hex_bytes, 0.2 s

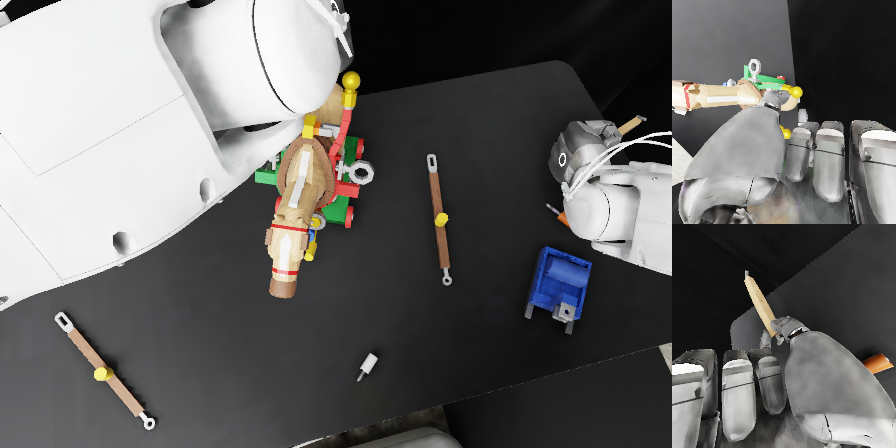R 450 671 377, 75 44 49, 57 -4 -82, 9, tips -36 -92 189, -34 -106 190, -18 -80 94, 2 -81 88, 23 -81 82. L -56 387 321, -47 76 44, 68 -1 73, 31, tips -41 80 195, -40 119 195, -17 77 97, 3 78 91, 24 78 85. Camera 727, 0 94 34, 100 0 0

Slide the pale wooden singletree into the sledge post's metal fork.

82E7F27B076F6F68A7FFF800800800800800800800800800800800800800800800800800800800800800A7C800800800800800800800800800800800800800800800
